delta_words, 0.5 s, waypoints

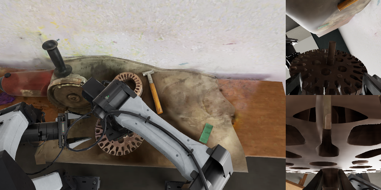R -65 631 139, -2 100 -9, 88 6 48, 17. L -188 657 160, 92 34 18, -1 -45 90, 71. Camera 822, 0 92 39, 100 0 0

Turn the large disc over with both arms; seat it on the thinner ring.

R left 8 up 30 near 5 tipaway 2 ccw 2 tipleft 5 close 17 L up 2 away 1 tipnear 1 ccw 1 tipright 1 close 1
